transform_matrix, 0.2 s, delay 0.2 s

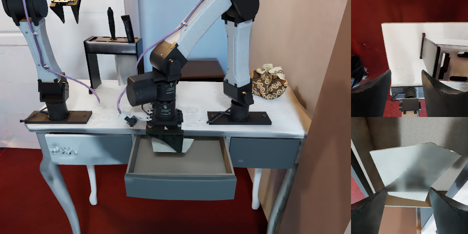R -158 -98 18, -2 3 -100, 100 3 -2, 69. L 268 310 282, 48 -3 -88, -5 -100 0, 50. Camera -810 -101 489, 86 1 -51, 1 -100 0
right matrix: -0.031 0.999 -0.023 -0.158 0.999 0.032 0.030 -0.098 0.031 -0.022 -0.999 0.018; gripper: 0.069
left matrix: 0.877 -0.050 0.477 0.268 -0.042 -0.999 -0.028 0.310 0.478 0.005 -0.878 0.282; gripper: 0.050

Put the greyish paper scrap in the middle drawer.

right matrix: -0.014 1.000 0.009 -0.155 1.000 0.014 -0.015 -0.117 -0.015 0.009 -1.000 -0.040; gripper: 0.058
left matrix: 0.877 -0.051 0.478 0.268 -0.042 -0.999 -0.028 0.310 0.479 0.005 -0.878 0.282; gripper: 0.051
